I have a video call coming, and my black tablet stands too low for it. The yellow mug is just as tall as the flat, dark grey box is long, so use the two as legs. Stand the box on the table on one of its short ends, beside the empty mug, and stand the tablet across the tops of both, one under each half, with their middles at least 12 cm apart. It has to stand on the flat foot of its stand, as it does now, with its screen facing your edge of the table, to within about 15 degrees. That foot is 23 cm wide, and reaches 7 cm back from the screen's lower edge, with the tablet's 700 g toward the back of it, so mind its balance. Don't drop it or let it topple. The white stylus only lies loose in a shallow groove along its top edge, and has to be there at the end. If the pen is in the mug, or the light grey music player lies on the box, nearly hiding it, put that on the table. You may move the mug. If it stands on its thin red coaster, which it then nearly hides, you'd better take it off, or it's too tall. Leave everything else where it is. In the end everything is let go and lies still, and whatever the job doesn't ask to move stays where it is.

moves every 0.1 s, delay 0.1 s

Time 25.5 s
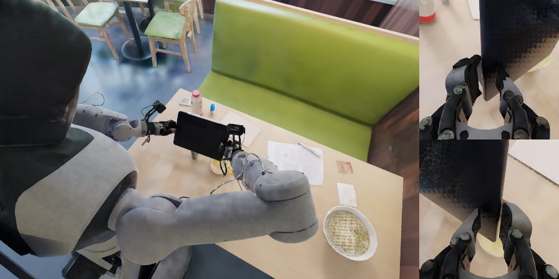C560 R523705359473561575594533507025e541601270 L470706381582549530551461424019e341655377

R515497473501509501490e500504460 L526496487501509499490e517507501
R510496483502506501490 L518496492500505498490
R506496491502504501490 L512496495501503498490
R502496497 L507495498
R500497500 L503496499
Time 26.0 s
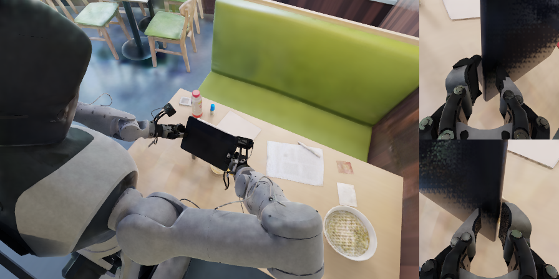C560 R528705350480560577594533498024e541601258 L478705377585548523544461419018e347657378

R499498502 L502497499
R499498502 L502497499
R499498502 L502497499
R499498502 L502497499
R499498502 L502497499
R499498502 L501498499
R499498501 L501498498
R499499501 L501498498
R499499501 L501498498
L501498498
L501498498
L501498498
L501498498
L501498498
L501498498
R499502501499500501490 L502501498498500500490
R500504501497499501490 L502504497497500501490
R500507501497499502490 L502506496496500501490
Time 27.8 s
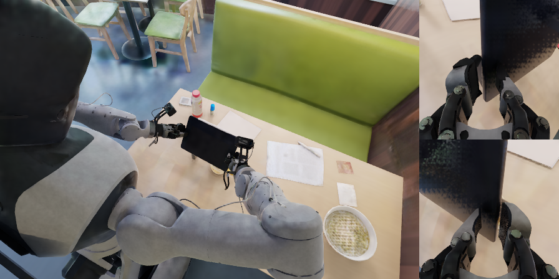C560 R528706351480561576594535497023e541601258 L478707378584549522545460420018e348657378

R500508500497499502490 L502507496496500501490
R499507500 L502505496
R499504500 L502502497
L502500497
R499501499 L502500497
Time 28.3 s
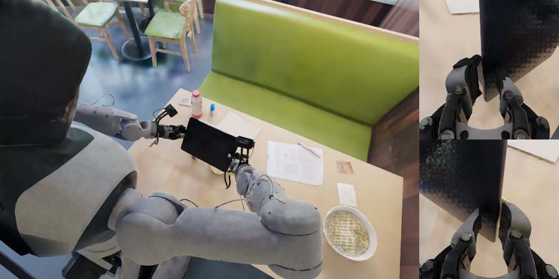C560 R529708351479563575593536497023e541602259 L478709378583551522546459421018e349658378

R499501499 L502500496
R498501499 L501500496
R498501499 L501500496
R498501499 L501500496
R498501499 L501500496
R498501499 L501500496
R498501499 L501500496
R498501499 L501500496
R498501499 L501500496
R498501499 L501500496
R498501499 L501500496
R498501499500500500534 L501499496499501500539
R498501499499500500534 L501499496499501500539
R500502498499500500527 L500500498500500500530
R504502498499500499508 L498504503500499501510
R504502499 L498504502
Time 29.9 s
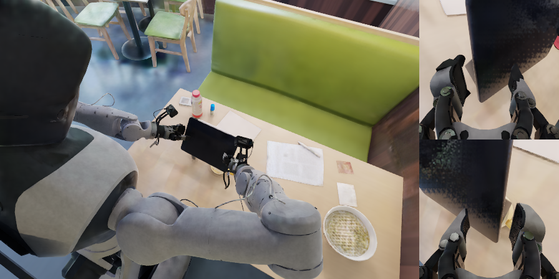C560 R528708351478562575593536497056e541602259 L479708377584550521544458421055e349658378

R502501499 L498503501
L499502500
L499502501
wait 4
R501495494 L493496498
R503490488 L486492496
R505482481 L477486494
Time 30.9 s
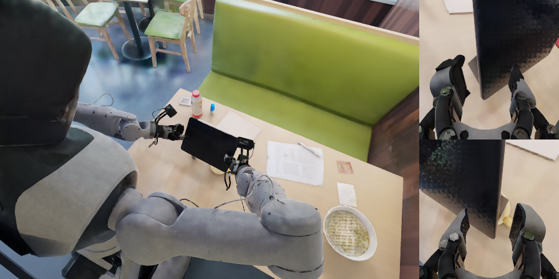C560 R529707348478563574593536497056e540599258 L476707376584550521545458421055e346657378

R508476475 L470482492
R508480480 L476485494
R506486488 L485489496
R502493495 L494494499
R500497499 L499497500
